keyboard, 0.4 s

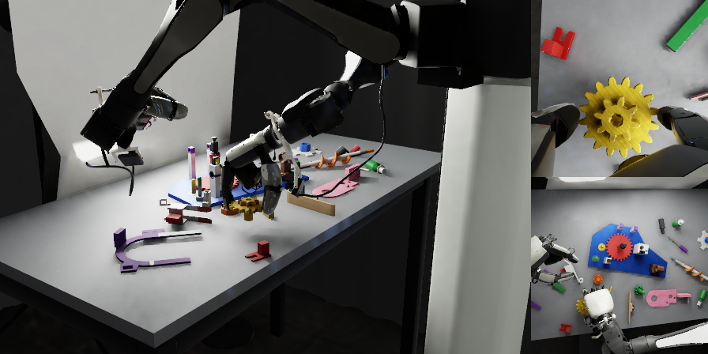R -33 439 1170, -12 92 -37, -82 12 56, 74, tips -9 -121 81, -8 -21 89, -23 -74 14, -41 -74 7, -58 -73 -5. L -178 251 1233, 85 10 52, -49 -21 85, 30, tips 13 -99 78, 13 -44 78, 18 -72 14, 35 -73 4, 53 -71 -3. Camera 492, 0 31 95, 100 0 0

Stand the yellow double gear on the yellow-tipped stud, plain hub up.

R> d7 r33 w24 k13 e5 j7 x45 L> z6
